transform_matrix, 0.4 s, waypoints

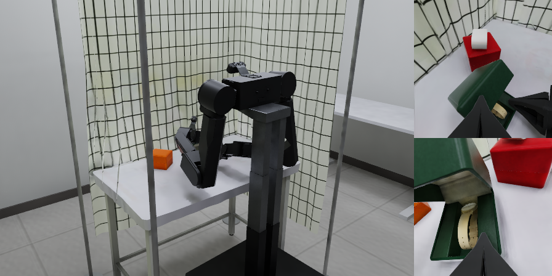R 340 -57 50, 88 2 -47, -16 -93 -33, 0. L 388 2 147, 43 -76 -49, -87 -49 0, 0. Camera -1073 1159 834, 72 -61 -34, -64 -76 0
right matrix: 0.444 -0.159 0.882 0.340 -0.366 -0.930 0.017 -0.057 0.817 -0.330 -0.472 0.050; gripper: 0.000
left matrix: 0.239 -0.870 0.431 0.388 -0.428 -0.493 -0.758 0.002 0.872 -0.003 -0.490 0.147; gripper: 0.000

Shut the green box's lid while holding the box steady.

right matrix: 0.465 -0.157 0.871 0.308 -0.355 -0.935 0.021 -0.060 0.811 -0.319 -0.491 0.066
left matrix: 0.261 -0.870 0.419 0.363 -0.453 -0.493 -0.743 0.012 0.853 0.004 -0.523 0.126
